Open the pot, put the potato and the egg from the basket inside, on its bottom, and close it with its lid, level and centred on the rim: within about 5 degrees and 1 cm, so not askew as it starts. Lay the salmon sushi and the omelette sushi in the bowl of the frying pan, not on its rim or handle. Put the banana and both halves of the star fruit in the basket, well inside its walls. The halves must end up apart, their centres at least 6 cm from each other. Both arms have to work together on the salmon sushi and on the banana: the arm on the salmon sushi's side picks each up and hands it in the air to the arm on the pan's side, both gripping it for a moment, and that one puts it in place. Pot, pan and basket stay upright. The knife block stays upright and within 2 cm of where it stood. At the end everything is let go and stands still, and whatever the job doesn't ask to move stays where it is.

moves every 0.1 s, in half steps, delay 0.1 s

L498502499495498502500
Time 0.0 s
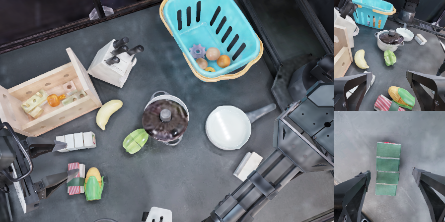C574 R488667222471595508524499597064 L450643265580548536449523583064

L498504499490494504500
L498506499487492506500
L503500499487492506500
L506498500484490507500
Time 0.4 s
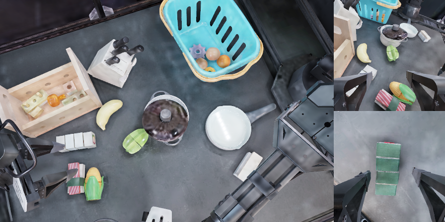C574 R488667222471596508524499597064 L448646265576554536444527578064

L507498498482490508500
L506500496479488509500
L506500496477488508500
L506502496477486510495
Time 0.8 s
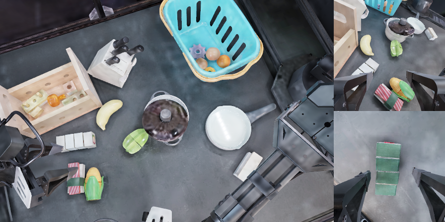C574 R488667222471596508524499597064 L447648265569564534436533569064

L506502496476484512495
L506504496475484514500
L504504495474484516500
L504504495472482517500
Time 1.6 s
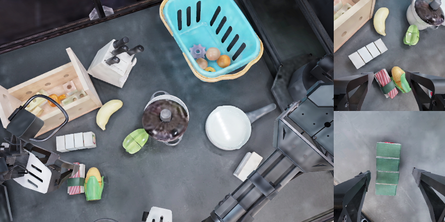C574 R488667222472596508524499597064 L445653264545587520415536538060

L501502503471474519494
L502502501471474519500
L502502501470476521500
L504500501471478519500
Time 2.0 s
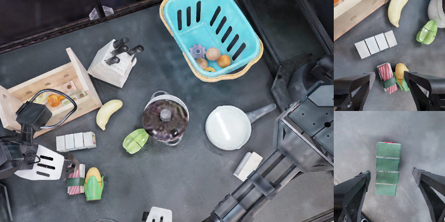C574 R488667222472596508524499597064 L444656263530595509406528517054

L504500501471476519500
L502500501474478518500
L502500501476478518500
L504498501476480516500
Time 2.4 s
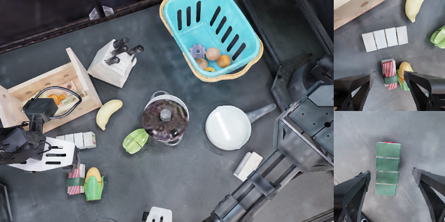C574 R488667222472596508524499597064 L443658263519598496402519502054

L504498501477482515500
L504496501480484513495
L505496504483484510495
L507494503491490505500
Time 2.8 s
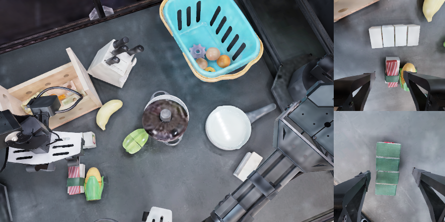C574 R488667222472596508524499597064 L442660263508598482401506488050

L509492506
L509488506
L509488504
L509490504
L509490506
L509490504
L507490503
L509490506
L509490504
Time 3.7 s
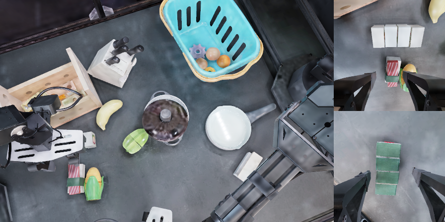C574 R488667222472596508524499597064 L442660263508598481401505486050

L507492503
L506492502
L506492502
L506492502
L507492503
L507492503
L504494501
L504494501
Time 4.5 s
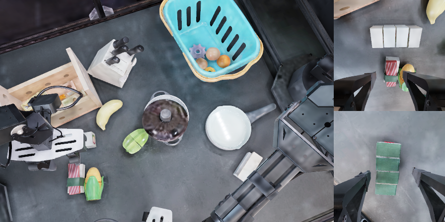C574 R488668222472596508524499597064 L443659263508598481401505485050

L506494502
L506494502
L504496501
L504494501
L504494501
L504494501
L504494501
R507480498 L510512496503508497500
R512462498 L513532490504516495500
R517440500498502499500 L510548485503514499500
R514418503495504502500 L499558480499510502500
R508408535490516498500 L492560477499506504500
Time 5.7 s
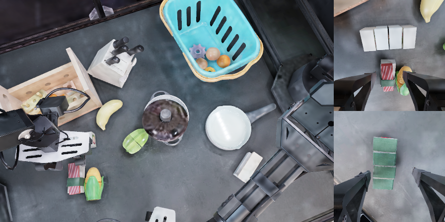C574 R490664223473596510524497597064 L445664263509598483401508490050

R501410567483528493500 L485560473496504505500
R493418605481542488500 L490538481
R483424635480552486500 L497514492500502500500
R484426642481556484500 L498504495500502500460
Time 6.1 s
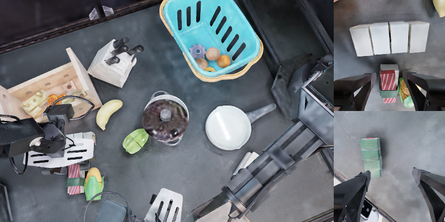C574 R492652234480598506540503592064 L445671261508598482401507491050

R487428641481556482500 L496504494500502500460
R491428636482554480495 L494504493499504502465
R492432634484554481495 L494504493499502502466
R494432635487554480500 L494504493499502502466
